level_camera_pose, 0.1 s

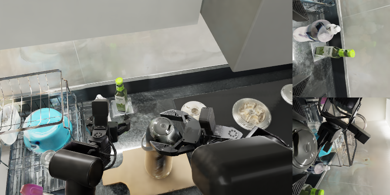R 19 755 405, -91 26 31, 33 1 95, 100. L -130 845 507, 1 59 81, 100 -1 0, 103. Camera 1068, 0 82 57, 100 0 0
R505689351409526531533501595100 L467711377501559581600499500103

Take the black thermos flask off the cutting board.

R505688351409526532533500595060
